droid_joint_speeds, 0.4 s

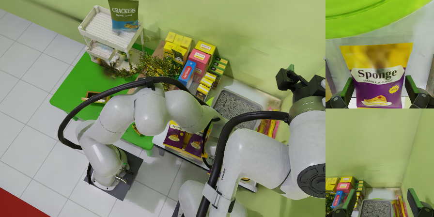R joints 0 -61 -4 -130 0 134 -2, 370 -290 741, 91 0 -42, 0 -100 0, 91. L joints -30 36 -36 -118 36 143 -89, 236 -286 16, 0 0 -100, 2 -100 0, 91. Camera -68 -78 1239, 35 17 -92, 43 -90 0

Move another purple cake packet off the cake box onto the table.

[0.00, 0.00, 0.00, 0.00, 0.00, 0.00, 0.00, 0.00, 0.24, -0.39, -0.30, -0.05, -0.36, -0.28, 0.23, 0.00]
